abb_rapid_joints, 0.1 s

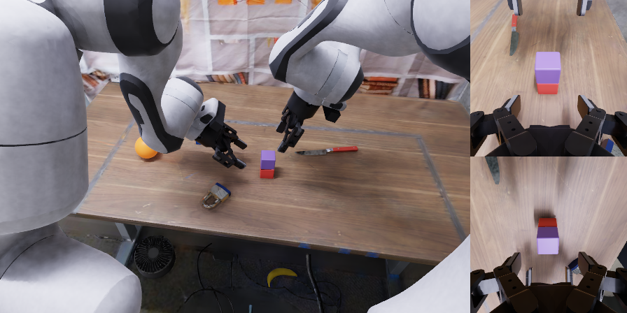R joints 13 13 4 -127 30 140 34, 521 -41 150, -3 34 -94, -100 -8 0, 75. L joints -15 24 10 -129 -79 126 100, 513 65 80, 6 -76 -65, -100 -8 0, 75. Camera -117 -2 703, 70 10 -70, 14 -99 0
T_ROB_R: MoveAbsJ [13.0,13.3,3.7,-127.0,30.0,140.2,33.6], vmax, fine, tool0;
T_ROB_R: g_MoveTo 74.8;
T_ROB_L: MoveAbsJ [-14.5,24.2,9.6,-128.9,-79.5,126.1,99.9], vmax, fine, tool0;
T_ROB_L: g_MoveTo 74.8;

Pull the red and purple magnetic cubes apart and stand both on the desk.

T_ROB_R: MoveAbsJ [13.1,14.2,3.9,-126.8,30.5,141.0,33.1], vmax, fine, tool0;
T_ROB_R: g_MoveTo 75.0;
T_ROB_L: MoveAbsJ [-14.6,24.9,9.2,-128.5,-80.1,126.3,100.2], vmax, fine, tool0;
T_ROB_L: g_MoveTo 75.0;
